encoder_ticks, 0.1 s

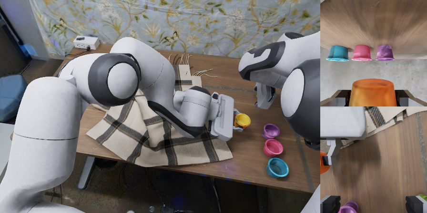R joints 4 23 -11 -116 10 138 -53, 597 -307 160, 1 4 -100, 100 -9 0, 77. L joints -3 52 -37 -103 -90 137 17, 491 -245 109, -8 -97 -22, 100 -8 0, 51. Camera -6 -2 807, 60 10 -80, 17 -99 0
2097,2305,1924,723,2159,3622,1448,77,2018,2642,1626,877,1027,3602,2241,51

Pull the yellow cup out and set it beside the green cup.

2137,2198,1917,570,2121,3681,1495,78,2018,2642,1626,877,1027,3602,2241,47
